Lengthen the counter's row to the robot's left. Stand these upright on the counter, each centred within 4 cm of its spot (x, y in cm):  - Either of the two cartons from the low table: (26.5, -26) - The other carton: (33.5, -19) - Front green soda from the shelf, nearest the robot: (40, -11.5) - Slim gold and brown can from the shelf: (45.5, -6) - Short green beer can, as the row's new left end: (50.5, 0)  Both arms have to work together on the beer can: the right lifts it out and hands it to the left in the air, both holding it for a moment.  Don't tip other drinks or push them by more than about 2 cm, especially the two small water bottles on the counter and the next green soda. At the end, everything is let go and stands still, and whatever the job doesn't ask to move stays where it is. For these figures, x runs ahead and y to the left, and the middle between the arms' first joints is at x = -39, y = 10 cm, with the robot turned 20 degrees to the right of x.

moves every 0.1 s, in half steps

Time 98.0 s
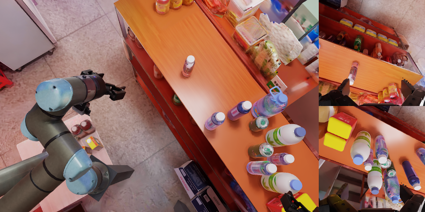C576 R609706225529586541415503553088 L458706324529586541416502555088

L486520508500494503490
L472540516502488506490
L445576530499478506490
L430594536498472504500
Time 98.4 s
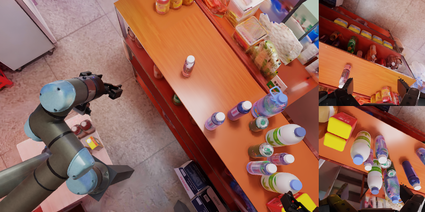C576 R609706225529586541415503553088 L451715327523587543412500547077

L413616543494466502500
L412622546494464502500
L408628550494462502500
L411626547494462502500
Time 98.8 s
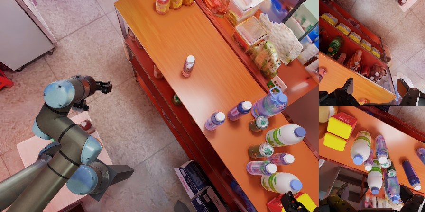C576 R609706225529586541415503553088 L435737336512589544403500526077

L408628547494462502500
L408626547494464502500
L407630545493464500500
L409630541493462500500
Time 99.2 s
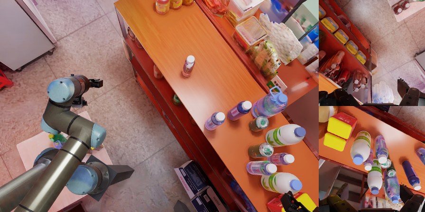C576 R609706225529586541415503553088 L418761344501591542400500503077

L411632535493462500500
L412632532493462500500
L412636525493462500500
L414638521493460497500
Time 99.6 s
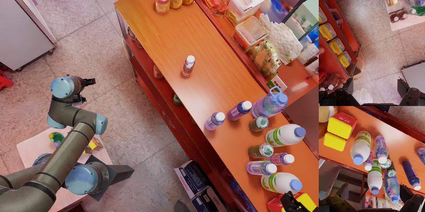C576 R609706225529586541415503553088 L403785350492592537402500479077

L418642510493460497500
L419642504493458497500
L422644495493460497500
L423644489493460497500
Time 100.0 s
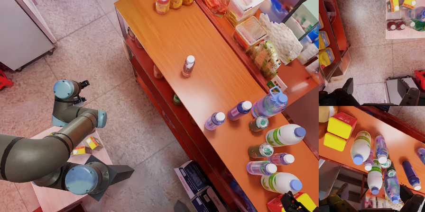C576 R609706225529586541415503553088 L388811350484594531411500455077

L428646478493460497500
L431646473493458497500
L437644464495460496500
L438646459496460495500
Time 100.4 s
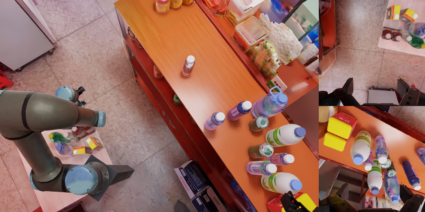C576 R609706225529586541415503553088 L376837345480595522425500434077

L444644449496462495500
L445644444495460494500
L451640436495462494500
L455640431496462495500
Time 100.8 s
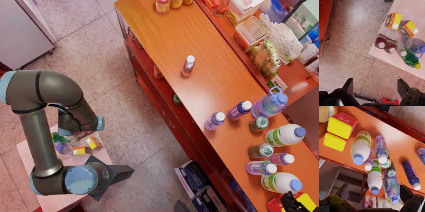C576 R609706225529586541415503553088 L366863334479597515444500417077

L461638422496464495500
L463636418496464495500
L465634411498464494500
L470632411498466494500
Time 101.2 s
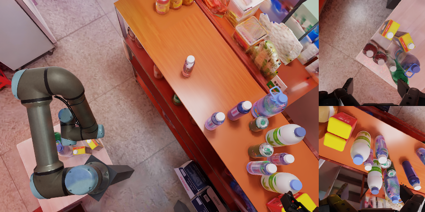C576 R609706225529586541415503553088 L359888319479597508464500407077

L472630404498466494500
L475628404498466494500
L476628402498466494500
L474628403498466494500
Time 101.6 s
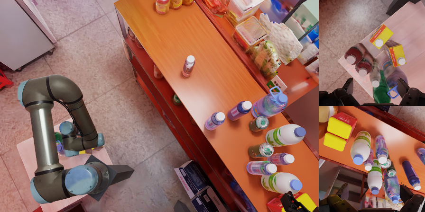C576 R609706225529586541415503553088 L355911302482598503484500401077

L474628403499466496500
L475628404501466494500
L477618410501470494500
L477608418501472494500
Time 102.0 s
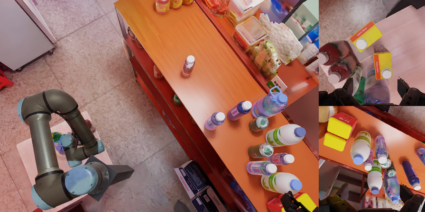C576 R609706225529586541415503553088 L350934285485599499505500400077

L484580440500480497500
L490560455500484497500
L498528480499494498500
L499512491
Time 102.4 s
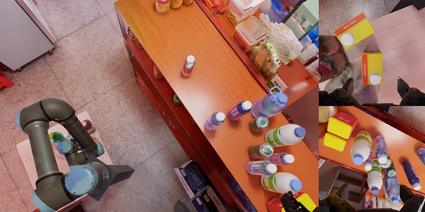C576 R609706225529586541415503553088 L348943277486599498513500401077

hold
hold
hold
L492524503500498500500
L486550505
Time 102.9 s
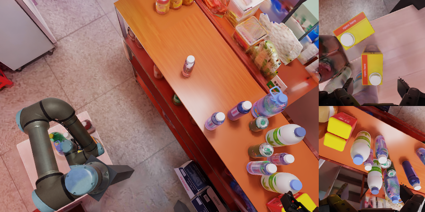C576 R609706225529586541415503553088 L348945278486599498513500401077

L482582503500496500500
L486594501
L492584499
L497564500
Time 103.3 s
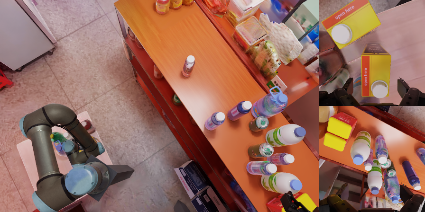C576 R609706225529586541415503553088 L345960279486599498515500401077

L502548496
L500546497
L502544496
L502542499
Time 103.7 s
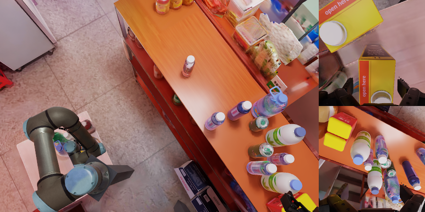C576 R609706225529586541415503553088 L345968278486599497515500401077

L503526498
L502512499
hold
hold
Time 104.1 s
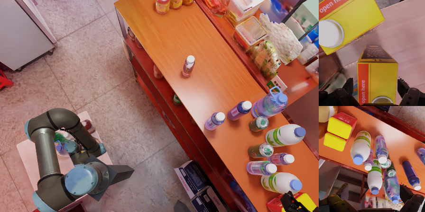C576 R609706225529586541415503553088 L345971278486599497515500401077

L502498499502500499460
L502494499502500499460
L500476497500500500460
L500458500500500500460
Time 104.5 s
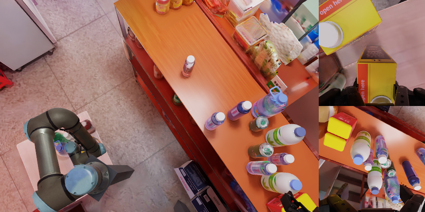C576 R609706225529586541415503553088 L346969278487599497515499401051

L498422501501500502460
L496398505503500500460
L498380504501500502460
L496378505500500500460
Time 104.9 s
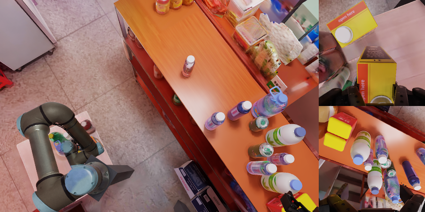C576 R609706225529586541415503553088 L346951278487599498515500401049

L500376503
L498376504
L500376507
L500378510
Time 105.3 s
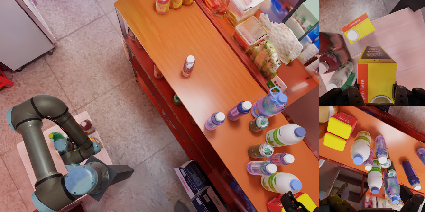C576 R609706225529586541415503553088 L346928278487599497515499401049

L507378520501504502490
L510380527501508502490
L518384542501512502490
L522388548503514500490
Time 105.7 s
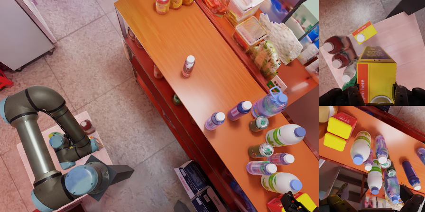C576 R609706225529586541415503553088 L348907283486599498509500400049

L531396559500518500490
L534400564500520500490
L533412565500520500490
L529422558503518500490
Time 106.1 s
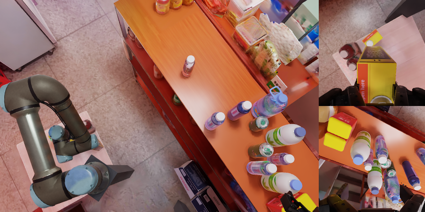C576 R609706225529586541415503553088 L354890294486599500497500400049

L517454534500512500490
L509480516
L500498500
hold
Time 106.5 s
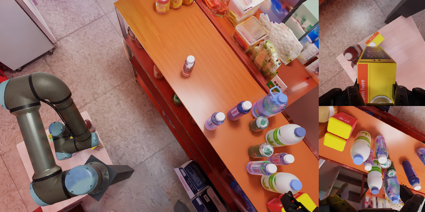C576 R609706225529586541415503553088 L356886297486599500494499400049

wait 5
L508480514503506500490
L516462528503512500490
L533426555502524499490
L543406570499530498490
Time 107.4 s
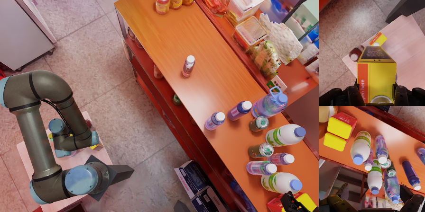C576 R609706225529586541415503553088 L359877303486599503484500401049

L557386582500536500490
L563382583500538500490
L572378579500542500490
L577376575500542500490
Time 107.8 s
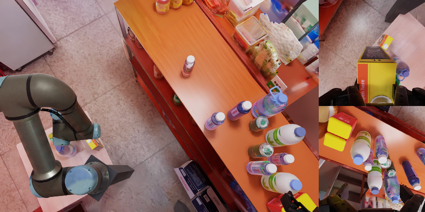C576 R609706225529586541415503553088 L370856318487599506461500408049

L585378567500544500490
L590380563500542500490
L598382557500544500490
L605384553502544499490
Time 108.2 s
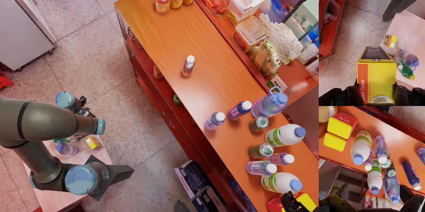C576 R609706225529586541415503553088 L387834329489599509437500422049

L610386546502544499490
L614388541502544499490
L619392532500542500490
L623394527500544500490
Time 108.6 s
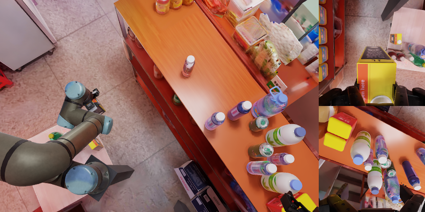C576 R609706225529586541415503553088 L407814335492599511418500442049

L632398518500542500490
L632400515502542499490
L637406505502540499490
L636408500500542500490
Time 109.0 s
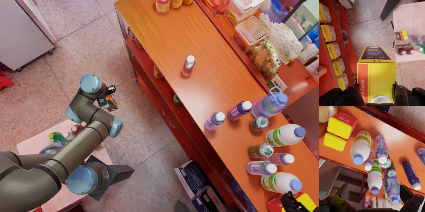C576 R609706225529586541415503553088 L431796337495599513406500466049

L641412494500540500490
L643414493500540500490
L644418487500538500490
L644418484500540500490
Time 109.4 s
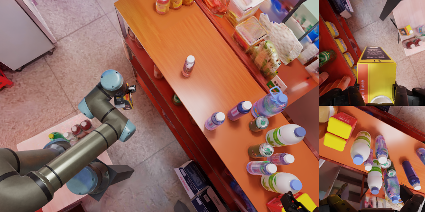C576 R609706225529586541415503553088 L457781336498599514400500490049

L644418484499540498490
L643418486499540498490
L648422489499538498490
L649428491500538500490
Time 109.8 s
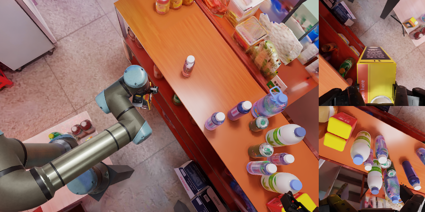C576 R609706225529586541415503553088 L483767333502599513401500515049

L653438493500540500490
L655442496500540500490
L658452499500540500490
L661456504500540500490
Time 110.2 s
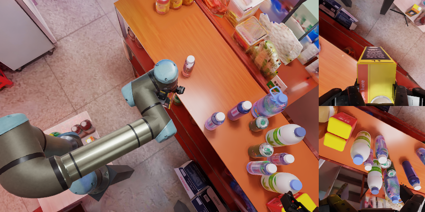C576 R609706225529586541415503553088 L511756333506599513408500539049

L661468507500540500490
L664472512500540500490
L662484516500538500490
L665490519500538500490
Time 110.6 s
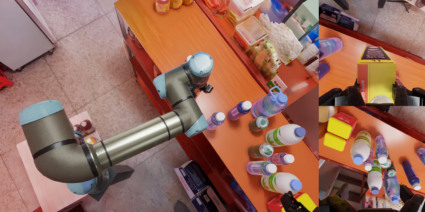C576 R609706225529586541415503553088 L540752335509599511420500561049

L662500523499538498490
L662506526499538498490
L662514529500536500490
L660520530500534500490
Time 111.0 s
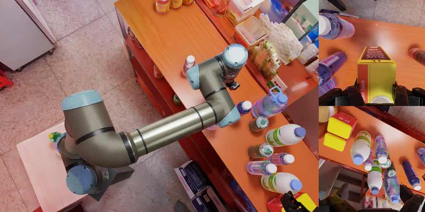C576 R609706225529586541415503553088 L569753340511599509437500577049

L661526524500532500490
L660528520498532501490
L647540492500522500490
L632550471500512500490
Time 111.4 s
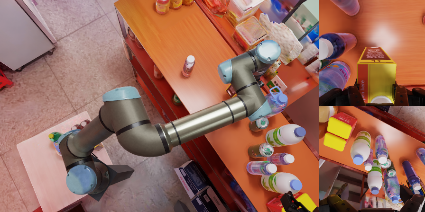C576 R609706225529586541415503553088 L597759343512599507451500587049

L583566465
L548568480
L511560495
L506546495
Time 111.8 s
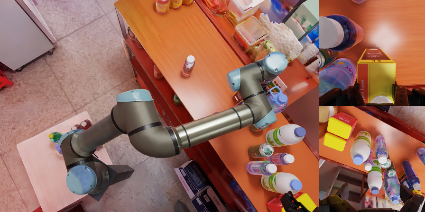C576 R609706225529586541415503553088 L605770339513599507451500587049

L502522499
L502512499
hold
hold
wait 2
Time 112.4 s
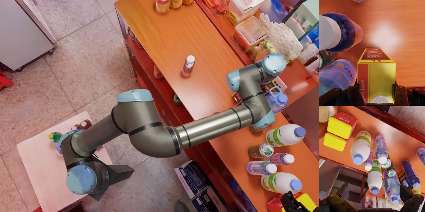C576 R609706225529586541415503553088 L605772339512599507451500587049

L502504499500500500520
L502508499500500500520
L502490499500500500520
L499470498501500502515
